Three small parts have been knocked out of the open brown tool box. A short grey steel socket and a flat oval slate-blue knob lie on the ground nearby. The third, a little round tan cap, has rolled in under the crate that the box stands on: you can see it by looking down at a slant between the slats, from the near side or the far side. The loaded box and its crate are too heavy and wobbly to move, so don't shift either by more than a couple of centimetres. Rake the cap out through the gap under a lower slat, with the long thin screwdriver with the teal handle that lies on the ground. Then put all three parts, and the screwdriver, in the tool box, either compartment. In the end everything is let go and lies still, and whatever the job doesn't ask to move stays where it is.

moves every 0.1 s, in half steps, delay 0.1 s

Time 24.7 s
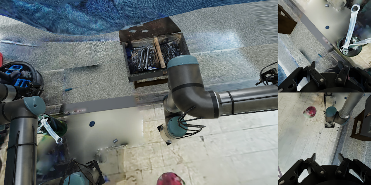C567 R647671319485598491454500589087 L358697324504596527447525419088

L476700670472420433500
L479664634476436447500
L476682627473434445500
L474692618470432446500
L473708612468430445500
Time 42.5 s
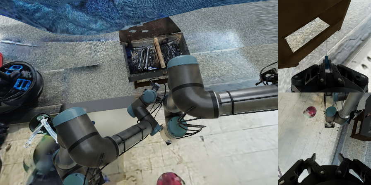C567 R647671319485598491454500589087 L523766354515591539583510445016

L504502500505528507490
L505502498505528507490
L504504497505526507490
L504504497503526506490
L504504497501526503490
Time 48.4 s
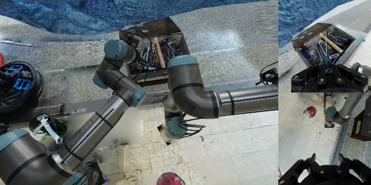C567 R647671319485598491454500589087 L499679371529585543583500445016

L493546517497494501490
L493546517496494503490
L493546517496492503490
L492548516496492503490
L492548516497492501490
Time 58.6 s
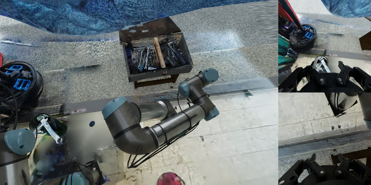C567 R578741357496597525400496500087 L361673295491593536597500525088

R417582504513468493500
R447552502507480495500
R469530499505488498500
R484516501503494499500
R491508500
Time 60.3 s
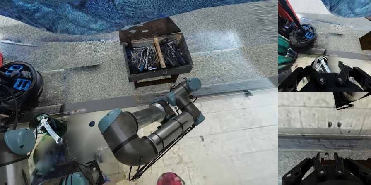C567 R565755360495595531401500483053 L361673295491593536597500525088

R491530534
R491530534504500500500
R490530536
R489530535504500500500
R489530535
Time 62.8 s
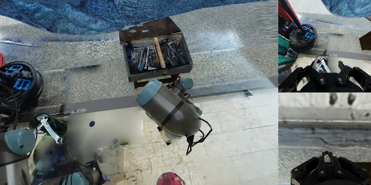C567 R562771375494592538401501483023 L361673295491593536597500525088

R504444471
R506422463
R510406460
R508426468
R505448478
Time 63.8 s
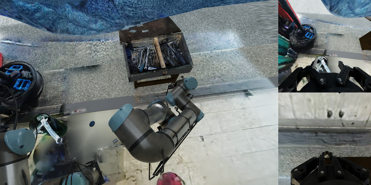C567 R562759368494593537401500484023 L361673295491593536597500525088

hold
hold
hold
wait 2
R502464488491500500490
R501428476485500499490
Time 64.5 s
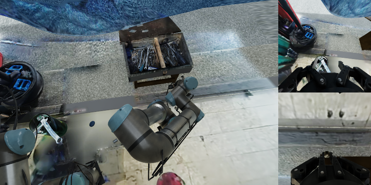C567 R563758369494593537401500484023 L361673295491593536597500525088

R503384463477500497490
R502350454473500495490
R499328454475498496490
R496362464481498497490
R493354469486500497490
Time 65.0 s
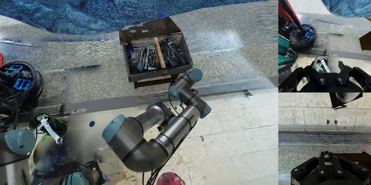C567 R564741364495596527401500484023 L361673295491593536597500525088

R490348477492500498490
R487330482
R482316486
R485356490
R485352490
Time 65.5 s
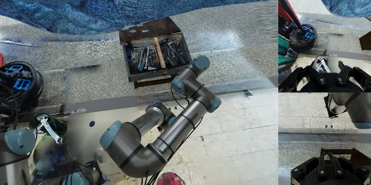C567 R562717361496597523401500483023 L361673295491593536597500525088

R482350504502500501490
R478336516506500501490
R469346551514500503490
R462362581522500505490
R465396583522500505490
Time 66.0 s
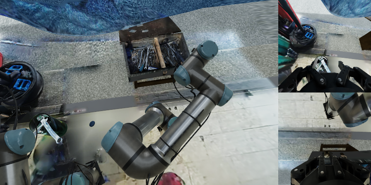C567 R560694363496597525401500484023 L361673295491593536597500525088

R471426577520500504490
R479452557514500503490
R483472545511500501490
R485486542508500502490
R487502538506500501490
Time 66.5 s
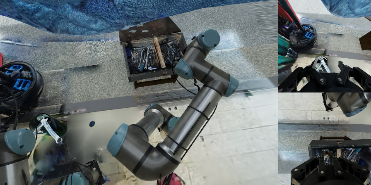C567 R556683374494594534401500484023 L361673295491593536597500525088

R488512539
R490522536
R490532531
R491538529
R492540528
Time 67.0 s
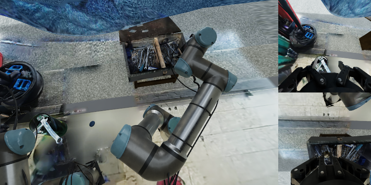C567 R554685380494593537401500484023 L361673295491593536597500525088

R492542528
R493542526
R493542526
R493542526
R493542526
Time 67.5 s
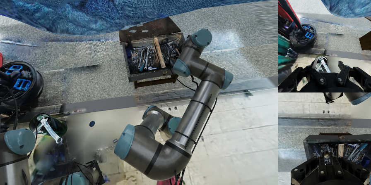C567 R553691384494593537401500484023 L361673295491593536597500525088

R493542526
R493542526
R493540526
R493542526
R493542526
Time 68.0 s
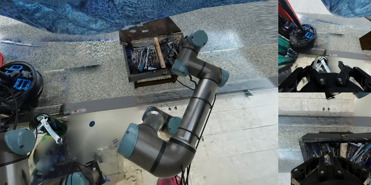C567 R552696388494593537401500484023 L361673295491593536597500525088

R495544522
R496546520
R496546516
R497548514
R497538510500498500515
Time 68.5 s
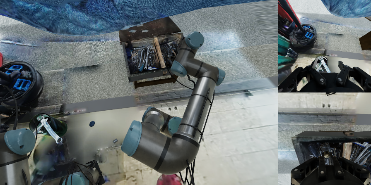C567 R552703392494593537401500484023 L361673295491593536597500525088

R497526505500498500515
R497516501500500500515
R498508499500500500515
R498506499500500500513
R499504497
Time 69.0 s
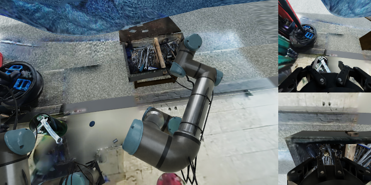C567 R551706393494593537401500483038 L361673295491593536597500525088

hold
hold
hold
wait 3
R499464493
R499428486
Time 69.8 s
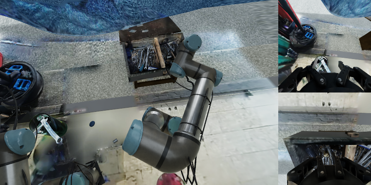C567 R551707393494593537401500483039 L361673295491593536597500525088

R474400468500500500519
R449382451500500500519
R419382435500500500519
R396386423500500500519
R383392418500500500506
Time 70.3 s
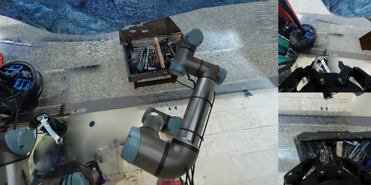C567 R546693387494593536401500483054 L361673295491593536597500525088

R374396413
R404422434
R402422433
R400422429
R391414424
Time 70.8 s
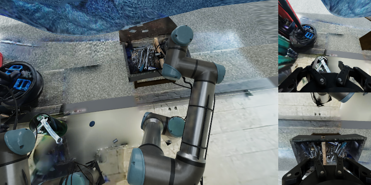C567 R529679376494593536401500483058 L361673295491593536597500525088

R382408420
R395418429
R412432440
R440454459
R464472474
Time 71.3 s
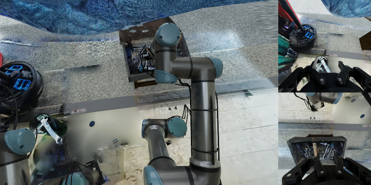C567 R514667365494593536401500483058 L361673295491593536597500525088

R481484488
R491492495
R496494498
R497496501
hold
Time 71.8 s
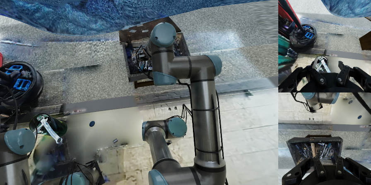C567 R510665363494593536401500483058 L361673295491593536597500525088

hold
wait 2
R496504503500496500500
R479514509499486497500
R454528519498470495500
R420550528495450493500
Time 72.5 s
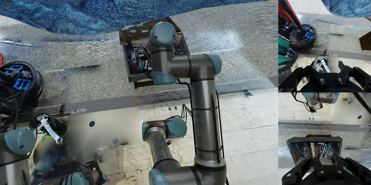C567 R509665363493593536402500481058 L361673295491593536597500525088

R384572532492428489500
R347596533491408486500
R311620520491390484500
R279646503491376482500
R320620494494400486500
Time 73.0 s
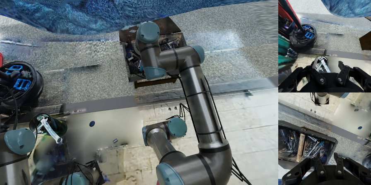C567 R491676368486595529416504445058 L361673295491593536597500525088

R304638469494392486500
R287656440494382486500
R329628444495404488500
R309652413495390488500
R298672378495380488500
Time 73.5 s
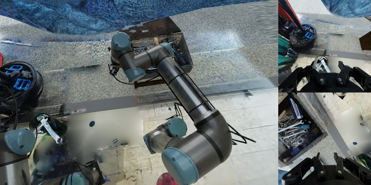C567 R461696364481597516460507408058 L361673295491593536597500525088

R339642393496404491500
R330664359494392490500
R380622389497422494500
R371644355495408493500
R370664323495396493500
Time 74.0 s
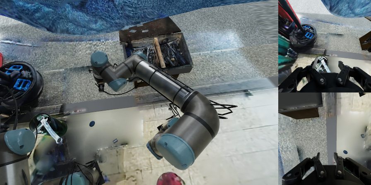C567 R435718347481598503513506401058 L361673295491593536597500525088

R398634351497416494500
R403650324496408495500
R415652313496406495500
R437620349497426496500
R448622341495426497500
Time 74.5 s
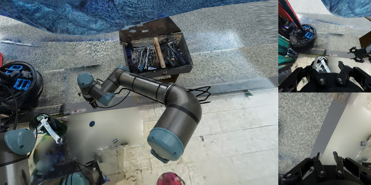C567 R419740323485599493557503418058 L361673295491593536597500525088

R459614350496432498500
R470606360496438498500
R480584388496450498500
R489558422498466499500
R496534452498480499500
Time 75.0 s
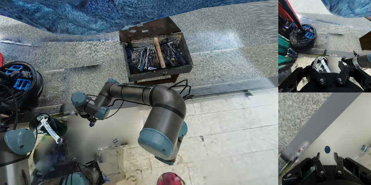C567 R412756301490599486581501442058 L361673295491593536597500525088

R500520475498490499500
R500510487
R501506494
R502504496
hold
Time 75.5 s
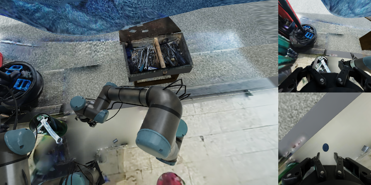C567 R412759297491598485585500447058 L361673295491593536597500525088

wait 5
R501508507
R501518512
R503528515500498500500
R502536517
R502540517
R501542514
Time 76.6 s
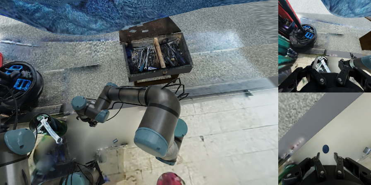C567 R412762298491598485585500448058 L361673295491593536597500525088

R501544512
R501544507
R499546502
R498546499
R496534498500498500460
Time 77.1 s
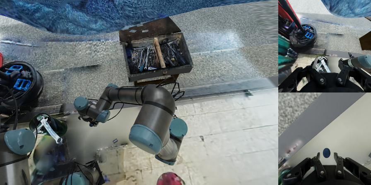C567 R412769300491598485585500448058 L361673295491593536597500525088

R498524499500498500460
R499514497500498500460
R499506497
R499504497500500500460
R499502497500500500467
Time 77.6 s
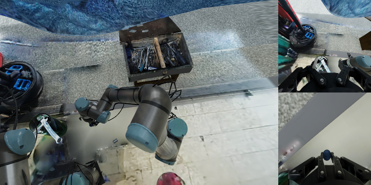C567 R412772300491598485586500448033 L361673295491593536597500525088

R501502498500500500467
R501502498500500500467
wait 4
R515476501
R528450503
R537430506
R541416508
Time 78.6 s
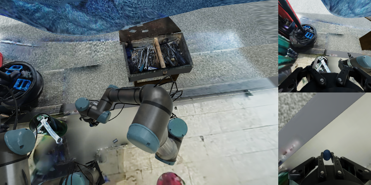C567 R414771299491598485586500449033 L361673295491593536597500525088

R532434508
R522454505
R514472503
R508484502
R504490502
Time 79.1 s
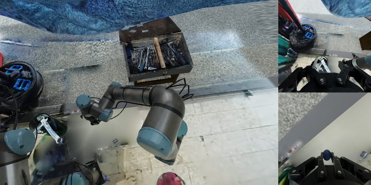C567 R418762300491598485586500449033 L361673295491593536597500525088

R502494501
hold
hold
hold
hold
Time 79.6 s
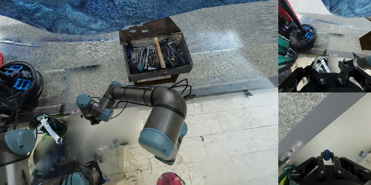C567 R418761301491598485586500448033 L361673295491593536597500525088

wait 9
R509486514500508500490
R520472526500516500490
R540446553500532500490
R557422575500544500490
R570406591500554500490
R577396602500560500490
